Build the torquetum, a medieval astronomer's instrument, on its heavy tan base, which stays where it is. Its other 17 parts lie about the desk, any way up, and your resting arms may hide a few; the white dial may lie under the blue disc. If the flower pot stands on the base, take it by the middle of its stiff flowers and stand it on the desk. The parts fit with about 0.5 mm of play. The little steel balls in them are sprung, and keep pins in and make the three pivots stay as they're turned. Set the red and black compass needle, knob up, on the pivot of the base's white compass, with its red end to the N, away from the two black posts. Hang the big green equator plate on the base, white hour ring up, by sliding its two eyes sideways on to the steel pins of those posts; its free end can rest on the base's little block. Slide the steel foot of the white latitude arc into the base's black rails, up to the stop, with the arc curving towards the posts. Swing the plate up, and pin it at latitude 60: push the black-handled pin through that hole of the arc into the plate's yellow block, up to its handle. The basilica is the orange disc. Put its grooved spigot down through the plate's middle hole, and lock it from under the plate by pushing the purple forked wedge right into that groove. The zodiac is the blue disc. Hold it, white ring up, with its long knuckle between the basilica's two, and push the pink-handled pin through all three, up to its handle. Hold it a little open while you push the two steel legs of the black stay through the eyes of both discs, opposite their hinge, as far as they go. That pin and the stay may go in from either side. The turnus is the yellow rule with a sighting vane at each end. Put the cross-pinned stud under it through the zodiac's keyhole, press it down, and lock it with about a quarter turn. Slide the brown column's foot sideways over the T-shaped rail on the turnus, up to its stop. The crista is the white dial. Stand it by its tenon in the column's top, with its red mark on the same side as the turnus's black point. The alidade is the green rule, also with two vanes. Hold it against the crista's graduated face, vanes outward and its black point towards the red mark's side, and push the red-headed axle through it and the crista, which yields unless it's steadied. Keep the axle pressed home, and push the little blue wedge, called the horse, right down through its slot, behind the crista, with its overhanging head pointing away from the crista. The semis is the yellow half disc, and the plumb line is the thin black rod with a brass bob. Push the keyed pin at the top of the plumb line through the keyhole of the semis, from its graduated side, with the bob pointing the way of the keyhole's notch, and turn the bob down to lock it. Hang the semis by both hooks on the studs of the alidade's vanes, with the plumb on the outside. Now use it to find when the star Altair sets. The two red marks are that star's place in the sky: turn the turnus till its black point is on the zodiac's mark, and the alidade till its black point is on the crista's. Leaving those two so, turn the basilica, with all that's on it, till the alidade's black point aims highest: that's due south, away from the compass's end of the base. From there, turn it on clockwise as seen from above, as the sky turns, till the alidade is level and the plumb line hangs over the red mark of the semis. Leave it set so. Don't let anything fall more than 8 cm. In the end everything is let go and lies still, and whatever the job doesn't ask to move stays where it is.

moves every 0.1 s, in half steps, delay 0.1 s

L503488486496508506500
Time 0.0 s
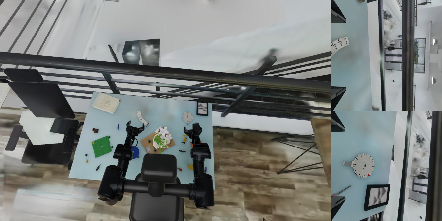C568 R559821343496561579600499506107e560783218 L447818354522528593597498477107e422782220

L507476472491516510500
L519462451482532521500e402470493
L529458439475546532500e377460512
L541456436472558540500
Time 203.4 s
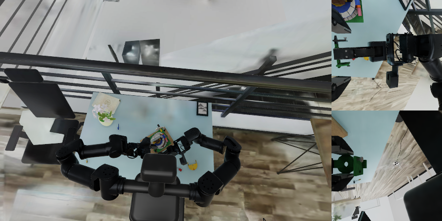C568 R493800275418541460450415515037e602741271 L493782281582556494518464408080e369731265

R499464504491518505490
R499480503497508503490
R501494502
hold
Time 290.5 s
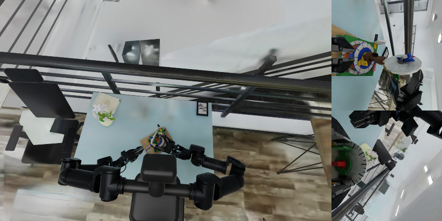C568 R487784305411505545534441573079e609751245 L462811296578524558562485423012e367739250

R541500479 L570490483446486443500
R546498475 L585494465444488437500
R555500470 L593502452447488434506
R563500467 L593502450452486430506
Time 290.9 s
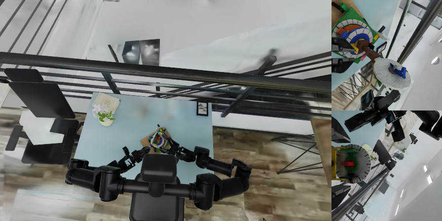C568 R496783301411505545534441573079e613745241 L475809294579514559553435445012e373750249

R552502473 L581514454454480431507
R536502481 L572522457457476433500e580590438
R517500489 L553538475462466435500e589584423
R507502495 L533552492463456439500
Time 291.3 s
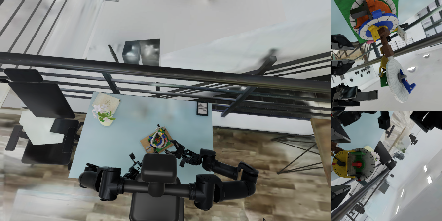C568 R504783296411506545534441573079e618739236 L490812287572495570517404476019e387767242

L514552521473460454500
L501546544482464468500
L489530553492474484500
L493516539497486491500
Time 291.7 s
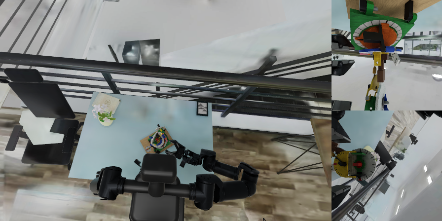C568 R505783296411506545534441573079e618738236 L492821292549491587491401494019e402777232

L493508522499494496500
L497502510
L501498502
hold
